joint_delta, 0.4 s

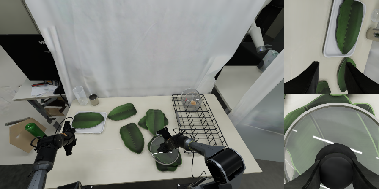R joints 23 89 -34 0 25 1, 241 -187 75, 23 11 -97, 42 -91 -1, 39. L joints 13 54 -41 -6 46 -84, 243 345 234, 56 10 -82, 81 14 57, 35. Camera -98 -7 913, 70 -3 -72, -2 -100 3

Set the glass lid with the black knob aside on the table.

R500475481498543506461 L500500500500500500501
